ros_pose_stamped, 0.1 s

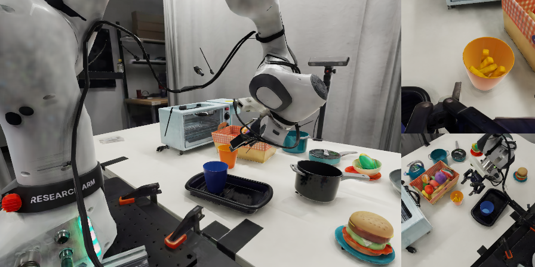R 549 47 96, 13 76 -64, 99 -17 0, 88. Camera -58 -401 351, 66 71 -26, 73 -69 -3
pose: {position: {x: 0.5488, y: 0.0473, z: 0.0963}, orientation: {x: -0.692, y: -0.585, z: -0.322, w: 0.273}}
gripper: {position: 0.0880}

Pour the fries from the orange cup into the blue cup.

pose: {position: {x: 0.5490, y: 0.0738, z: 0.0720}, orientation: {x: -0.691, y: -0.586, z: -0.322, w: 0.274}}
gripper: {position: 0.0877}
